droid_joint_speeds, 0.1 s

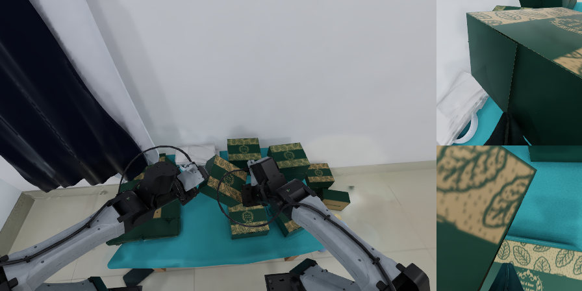R joints 26 68 54 -44 -6 21, 263 -165 165, 44 32 -84, 18 -95 -27, 0. L joints -47 81 61 -11 -2 23, 301 -9 232, 60 -61 -52, -80 -50 -34, 0. Camera -46 -63 833, 62 -2 -78, -7 -100 -3

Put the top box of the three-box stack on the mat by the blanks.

[0.60, 0.12, -0.14, 0.14, 0.37, 0.45, 1.00, 0.08, -0.33, -0.37, -0.17, 0.04, 0.24, 1.00]
